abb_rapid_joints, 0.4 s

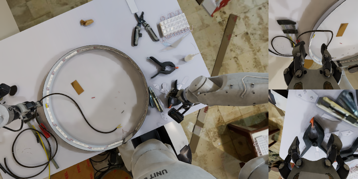R joints -159 27 120 -125 -63 -34 24, 201 -226 24, -13 24 -96, 88 47 0, 98. L joints 9 -28 -7 -82 0 29 -76, 448 405 141, 4 2 -100, 18 -98 -1, 52. Camera 341 -40 759, 0 0 -100, -40 -91 0
T_ROB_R: MoveAbsJ [-158.8,27.0,120.1,-124.8,-63.3,-34.3,24.1], vmax, fine, tool0;
T_ROB_R: g_MoveTo 98.2;
T_ROB_L: MoveAbsJ [9.0,-28.4,-6.9,-81.7,-0.5,29.0,-76.2], vmax, fine, tool0;
T_ROB_L: g_MoveTo 51.7;

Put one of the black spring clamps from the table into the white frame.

T_ROB_R: MoveAbsJ [-157.8,30.0,117.2,-123.9,-63.4,-31.4,22.0], vmax, fine, tool0;
T_ROB_R: g_MoveTo 58.5;
T_ROB_L: g_MoveTo 52.9;
